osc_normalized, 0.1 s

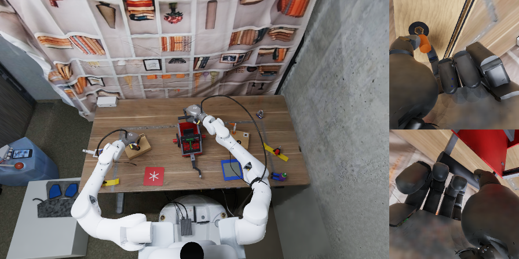R 730 26 189, 22 30 -93, -96 -12 -27, 17, tips -45 -145 237, -44 -172 236, -11 -127 173, 11 -126 167, 23 -134 140. L 588 354 76, 0 17 -99, 100 -5 -1, 13, tips -67 153 218, -68 176 219, -32 148 128, -13 151 125, 2 166 111. Camera -94 9 1419, 51 -2 -86, -4 -100 0

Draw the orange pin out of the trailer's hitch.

[0.000, 0.000, 0.000, 0.000, 0.000, 0.000, 1.00, 0.000, 0.000, 0.000, 0.000, 0.000, 0.000, 0.000, 0.000, 0.000, 0.000, 0.000, 0.000, 0.000, 0.000, 0.000, 0.000, -0.003, -0.064, -0.001, -0.004, -0.015, 1.00, 0.000, 0.000, 0.000, 0.000, 0.000, 0.000, 0.000, 0.000, 0.000, 0.000, 0.000, 0.000, 0.000, 0.000, 0.000]
